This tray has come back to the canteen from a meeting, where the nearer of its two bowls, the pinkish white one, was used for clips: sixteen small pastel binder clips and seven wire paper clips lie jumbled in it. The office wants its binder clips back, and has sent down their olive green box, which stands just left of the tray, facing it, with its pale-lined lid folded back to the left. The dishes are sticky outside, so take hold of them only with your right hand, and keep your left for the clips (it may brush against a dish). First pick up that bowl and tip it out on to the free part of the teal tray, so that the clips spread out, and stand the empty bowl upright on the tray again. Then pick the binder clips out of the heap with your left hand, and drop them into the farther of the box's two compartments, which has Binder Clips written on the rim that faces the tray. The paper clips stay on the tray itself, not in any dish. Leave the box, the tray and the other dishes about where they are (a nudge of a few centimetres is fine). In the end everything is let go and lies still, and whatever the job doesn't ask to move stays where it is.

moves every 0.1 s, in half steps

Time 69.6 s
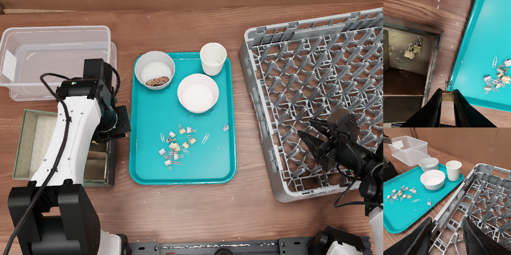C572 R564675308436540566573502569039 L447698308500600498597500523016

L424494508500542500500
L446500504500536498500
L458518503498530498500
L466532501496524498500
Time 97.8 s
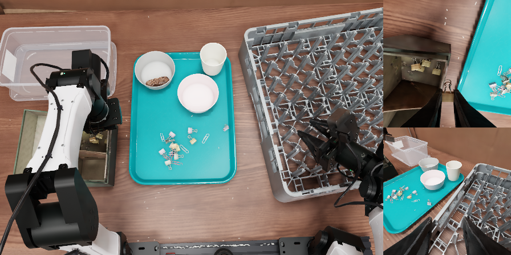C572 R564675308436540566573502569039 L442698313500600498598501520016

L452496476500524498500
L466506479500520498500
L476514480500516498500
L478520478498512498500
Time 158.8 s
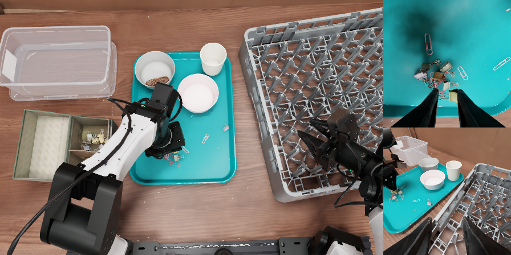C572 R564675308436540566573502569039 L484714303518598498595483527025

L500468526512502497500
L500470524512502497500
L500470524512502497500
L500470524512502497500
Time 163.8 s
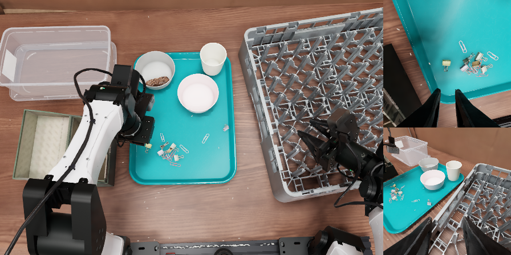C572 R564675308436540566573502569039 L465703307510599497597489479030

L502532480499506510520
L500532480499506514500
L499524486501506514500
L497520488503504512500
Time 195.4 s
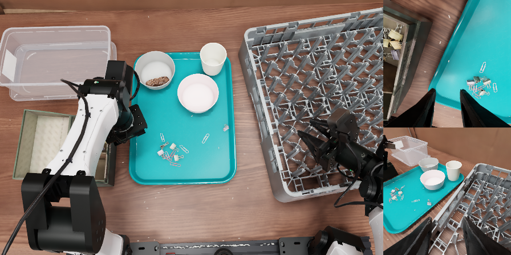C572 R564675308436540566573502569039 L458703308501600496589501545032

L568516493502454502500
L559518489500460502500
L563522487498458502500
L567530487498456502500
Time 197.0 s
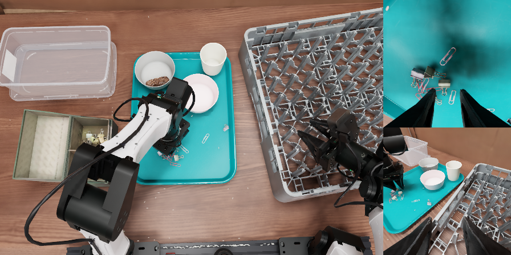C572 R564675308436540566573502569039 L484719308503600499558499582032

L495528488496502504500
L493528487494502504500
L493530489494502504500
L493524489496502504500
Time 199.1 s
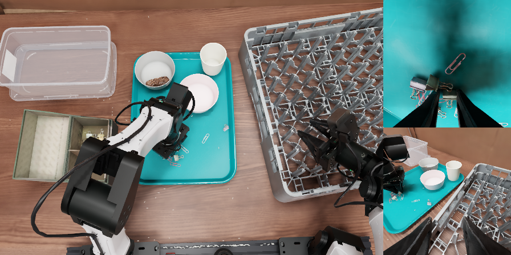C572 R564675308436540566573502569039 L483724306501600497558502581022

L500498500500500500493
L500498500500500500493
L500500500500500500493
L500500500500500500494
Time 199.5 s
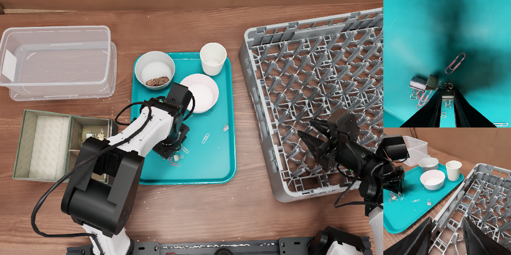C572 R564675308436540566573502569039 L483724306501600497558502581016

L500498500500500500495
L500500500500500500495
L500482506500500500507
L503464510
L505448514
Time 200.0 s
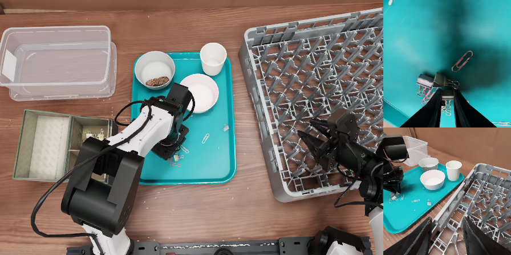C572 R564675308436540566573502569039 L482722305500600494558505581016

L508434525508500495500
L508428523510500495500
L508420525514500495500
L510432527515500493500
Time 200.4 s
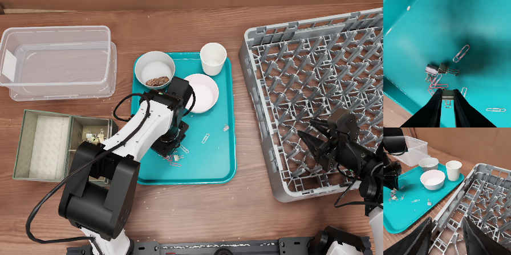C572 R564675308436540566573502569039 L482716305499600492558507581016

L510450525513500493500
L508464519512500495500
L505470518510500495500
L505470518510500495500
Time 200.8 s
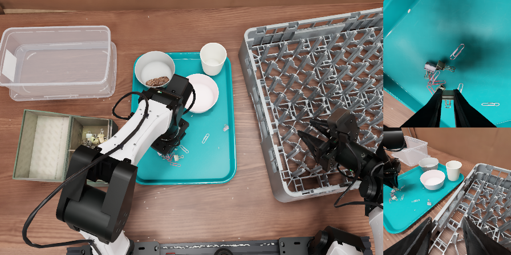C572 R564675308436540566573502569039 L482714306500600493559506581016

L505470518510500495500
L505474516510498495500
L505482512506498498500
L502492506
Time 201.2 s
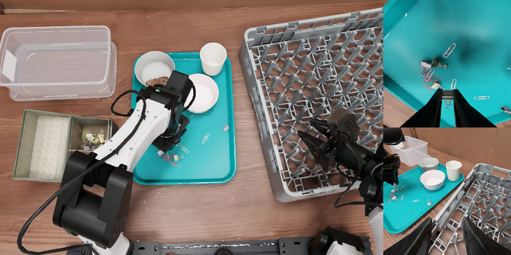C572 R564675308436540566573502569039 L483710308501600498559501581016

hold
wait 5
L486498499500506500500
L470492500500512500500
L446482498500528500500
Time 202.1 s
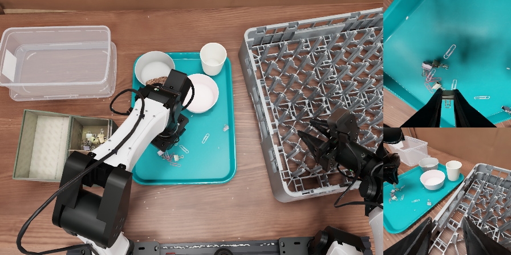C572 R564675308436540566573502569039 L481710308501600497561502579016

L424472500500542498500
L444478498502538498500
L448480496502544498500
L443482492500552500500
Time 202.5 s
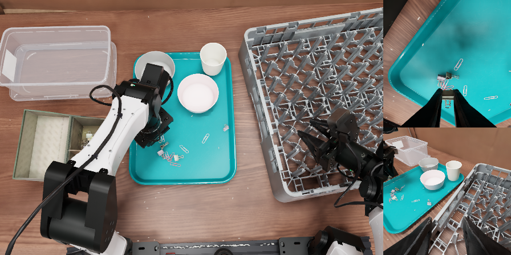C572 R564675308436540566573502569039 L471705309501600498573500569016

L431480491498558500500
L427478496500562500500
L432476497500566500500
L434472501502566498500
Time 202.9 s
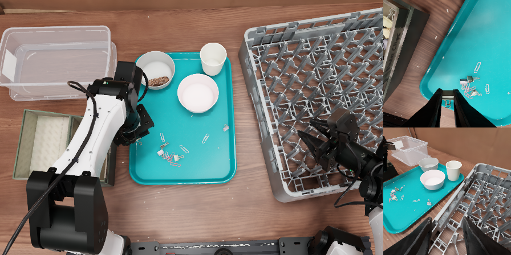C572 R564675308436540566573502569039 L460702308501600495588502548016

L434472505504568498500
L432472507506568498500
L430476506506568500500
L428480506504568500500
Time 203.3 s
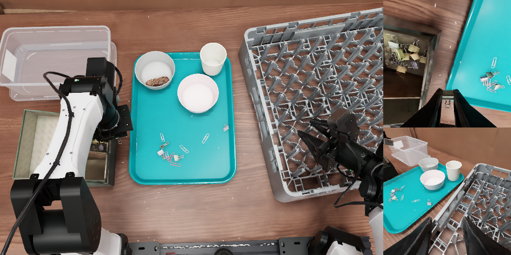C572 R564675308436540566573502569039 L448699308501600496598500522016

L424484506504566500500
L428490506504562500500
L442496503502552500500
L456510500500542500500
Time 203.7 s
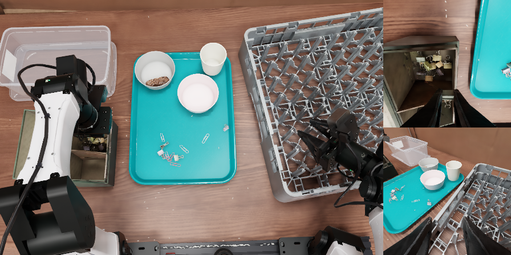C572 R564675308436540566573502569039 L438697309501600498600499497016

L468522501498534500500
L472530498496526500500
L476534500496522500500
L480536496494518500500
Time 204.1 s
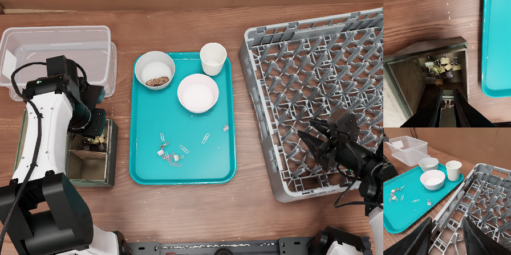C572 R564675308436540566573502569039 L434698310500600500599500486016

L483536491494514498500
L485538489492512499500
L485540485492512499500
L487542483490512497500
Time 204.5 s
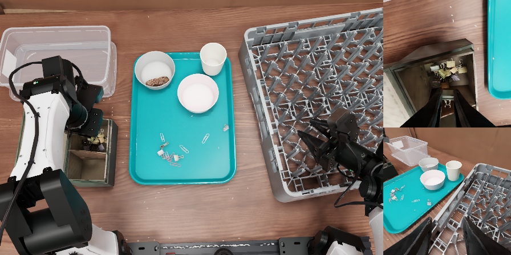C572 R564675308436540566573502569039 L431699311499600501598501481016

L490538481490508497500
L495536482490506497500
L499532482492504499500
L499532484492504497500
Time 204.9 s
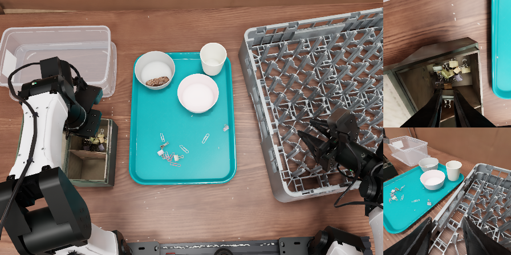C572 R564675308436540566573502569039 L430700311499600501598501479016

L501530482490502497500
L499528484492502497500
L501524486492502499500
L499516490
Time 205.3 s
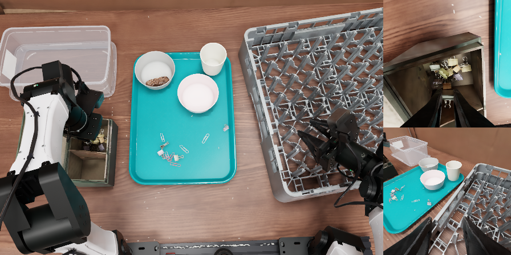C572 R564675308436540566573502569039 L430703309500600497598500478016

L500506496
hold
hold
hold
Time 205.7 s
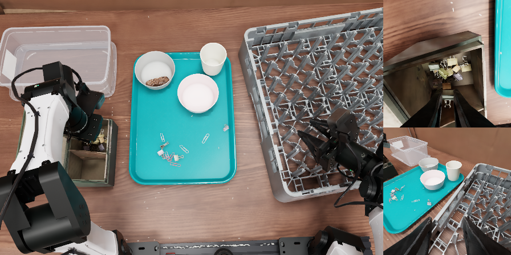C572 R564675308436540566573502569039 L430703309500600497598499478016

L500500500500500500517
L500500500500500500517
L500500500500500500509
hold
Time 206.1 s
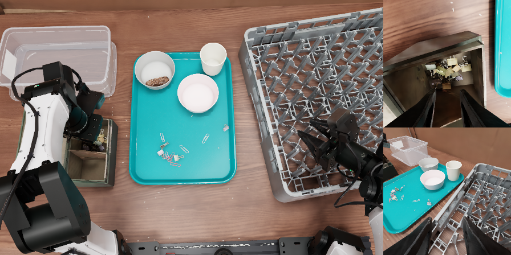C572 R564675308436540566573502569039 L430703309500600497598499478032

hold
hold
L506482500500506500500
L512462497500514500500
L540456497502526500500
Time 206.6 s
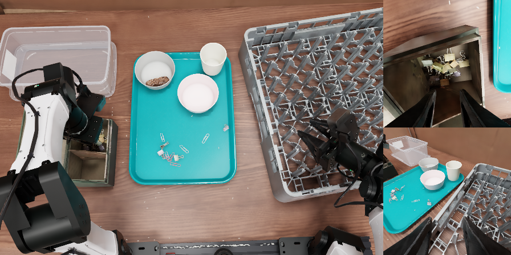C572 R564675308436540566573502569039 L431703306501600493597498475032

L563452505508536501500
L561452511514534501500
L569462505512538501500
L576478492508540499500
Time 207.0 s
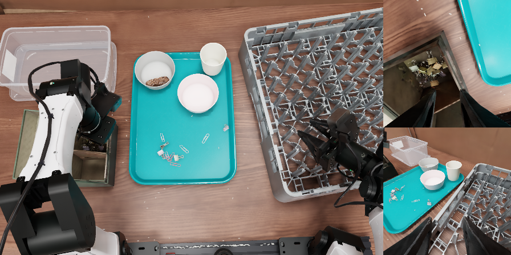C572 R564675308436540566573502569039 L441700307499600495591499458032

L563488489506534500500
L563494487506536500500
L567496491508540499500
L583500487506548500500
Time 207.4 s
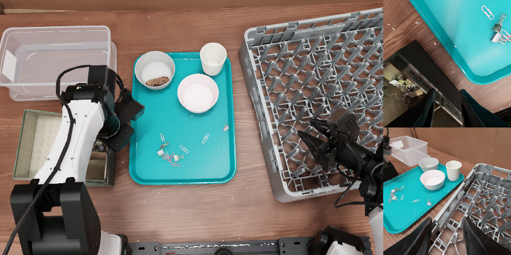C572 R564675308436540566573502569039 L452702304498600494580498441032

L585504487506550498500
L581504487508550497500
L579504488508550497500
L583504485508550497500
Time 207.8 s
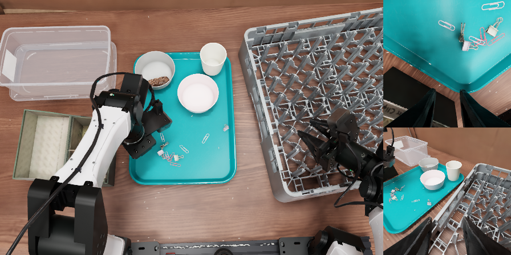C572 R564675308436540566573502569039 L465706302497600495562497421032

L585506487506550498500
L585508485506550498500
L585512485504548498500
L559510487502534500500
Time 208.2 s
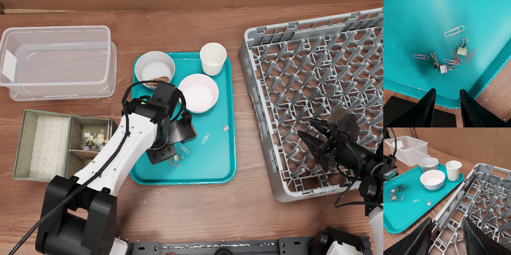C572 R564675308436540566573502569039 L478708300498600498540499408032

L553516486500530500500
L555522488500528500500
L551534486500530500500
L537542487498528500500
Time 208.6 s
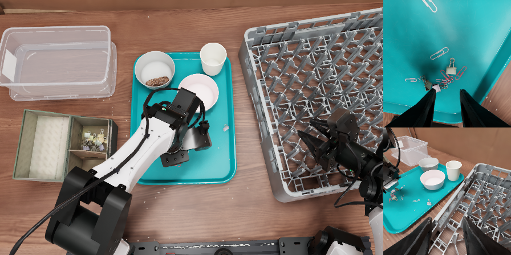C572 R564675308436540566573502569039 L486713299498600500526500403032

L519530488498518500500
L511528491498512500500
L509524493500508500500
L507526493498508500500
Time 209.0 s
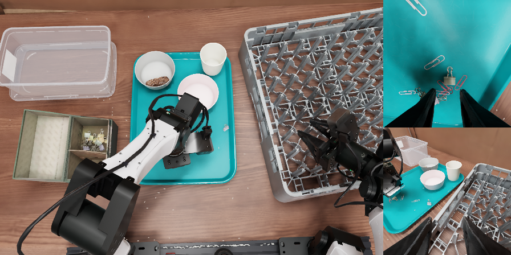C572 R564675308436540566573502569039 L487718299498600499521500402032

L507518491498506500500
L507516493
L508514495
L506516496
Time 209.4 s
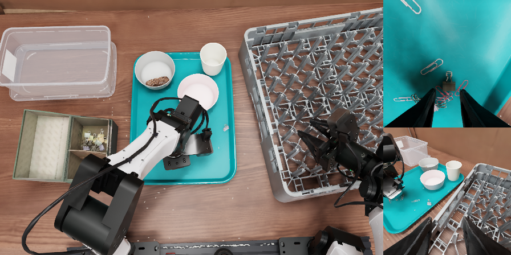C572 R564675308436540566573502569039 L487721299498600499521500402032

L506516496
L504516496
L504512496
L504506496
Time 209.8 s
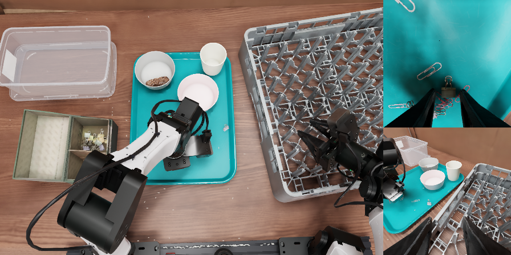C572 R564675308436540566573502569039 L487723299497600499520499402032

L506502496
L506502496
L504502496
L504502496
L504502496
L504500498
L504500498
L504500498
L504500498
L504500498
L504500498
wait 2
L502500498500500500495
L502500498500500500495
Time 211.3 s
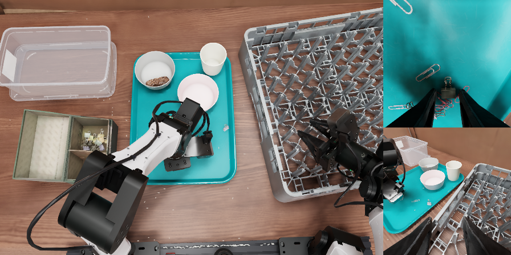C572 R564675308436540566573502569039 L488723299497600499519500402029

L500500498500500500493
L498500500500498500493
L498500500500498500493
L496500500500498500493
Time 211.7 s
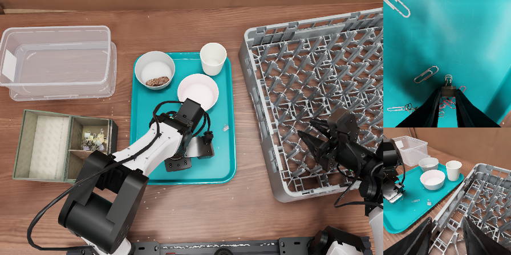C572 R564675308436540566573502569039 L488723298498600499518499402019

L496500502500500502493
L496500502500500502493
L496500502500500502494
L496500502500500502495
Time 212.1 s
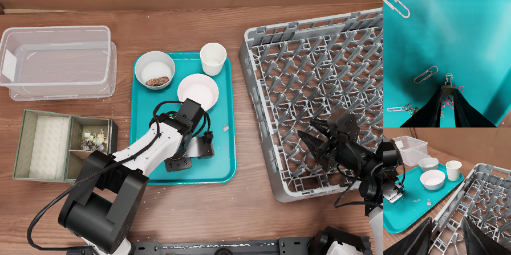C572 R564675308436540566573502569039 L488723298498600499518499402016

L496500502500498502495
L498484506500498502507
L501466512
L503450516
L510434529508500497500
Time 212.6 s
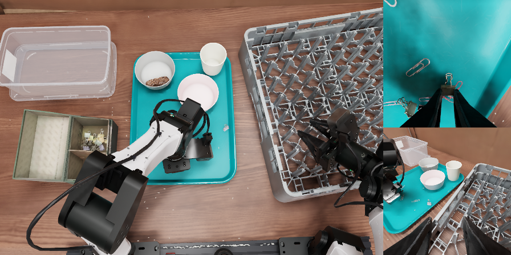C572 R564675308436540566573502569039 L487721296495600493518494402016

L515426535514500495500
L515418535515500493500
L515430535517498493500
L515446533517498493500
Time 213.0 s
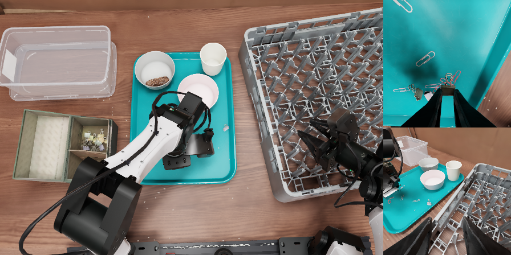C572 R564675308436540566573502569039 L487715297495600494518495402016

L512462529513498493500
L510466525511498493500
L512464525511498493500
L512464525512500495500
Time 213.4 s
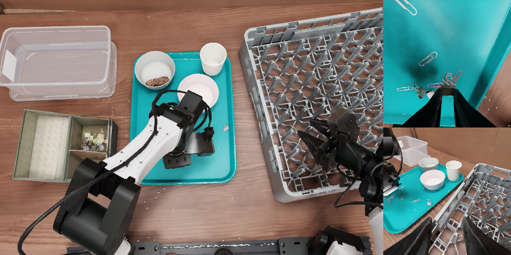C572 R564675308436540566573502569039 L488714298496600495518496402016

L510470523512500495500
L505482514508498495500
L500492506
hold
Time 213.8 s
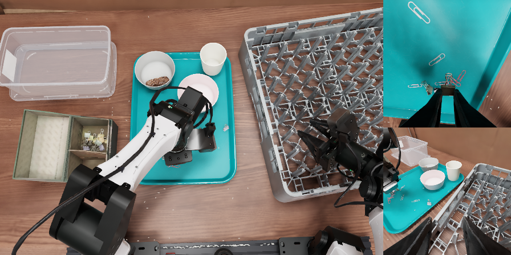C572 R564675308436540566573502569039 L489711300498600499518499402016

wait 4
L484496503
L468490505500498500500
L443482509500494500500
L425476510500494500500
L417476511500496500500
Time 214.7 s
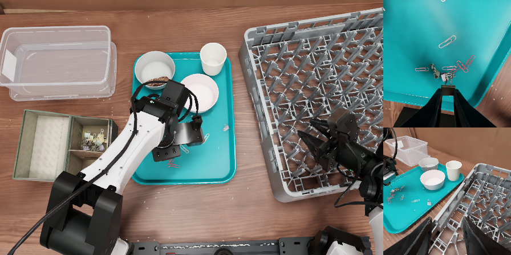C572 R564675308436540566573502569039 L479707302498600500525500403016

L442486505
L444488502498502500500
L436484503496500500500
L420478508498496500500
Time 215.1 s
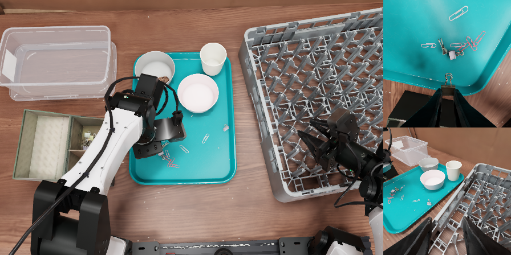C572 R564675308436540566573502569039 L468704303498600498530499405016

L441480513
L441480513502500500500
L433480511500498500500
L419478513500496500500
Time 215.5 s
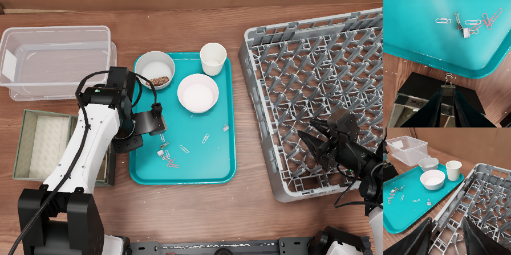C572 R564675308436540566573502569039 L457700305498600499536500407016

L439484511
L439490509500500500500
L432496507498500500500
L423498510498498498500
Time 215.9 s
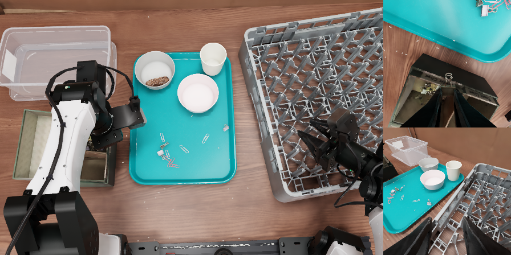C572 R564675308436540566573502569039 L445696308497600501540502409016

L436504507496500498500
L452524504492502499500
L466538501492504497500
L470542500492504497500
